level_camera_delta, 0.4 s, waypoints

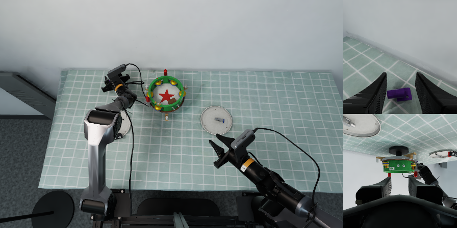R 163 682 183, -58 40 71, -77 0 -63, 29. L -307 813 549, -55 34 76, 82 4 58, 39. Camera 851, 0 92 39, 100 0 0

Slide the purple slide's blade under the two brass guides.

R500500500500500500501 L496500498471528491487
